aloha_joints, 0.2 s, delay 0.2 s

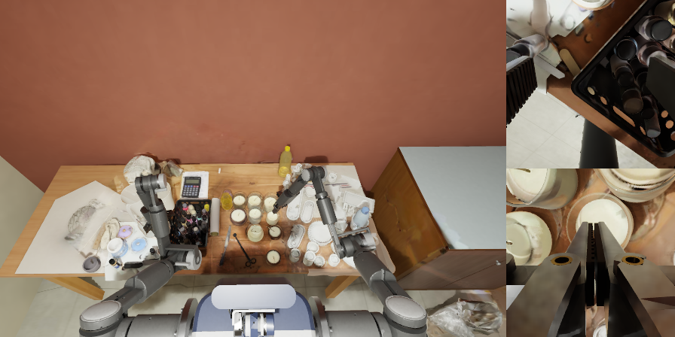R joints -43 87 74 -70 34 108 -8, 571 -122 110, 1 34 -94, 51 -81 -28, 1. L joints -130 -106 88 -103 23 146 -31, 450 410 172, -7 0 -100, 65 -76 -5, 74. Camera -68 1 1277, 62 -1 -79, -2 -100 0
[-2.275, -1.847, 1.527, -1.794, 0.404, 2.549, -0.537, 0.98, -0.756, 1.526, 1.296, -1.224, 0.598, 1.877, -0.137, 0.01]

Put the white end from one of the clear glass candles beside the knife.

[-2.279, -1.845, 1.526, -1.788, 0.403, 2.546, -0.538, 0.98, -0.746, 1.535, 1.294, -1.252, 0.603, 1.905, -0.118, 0.00]
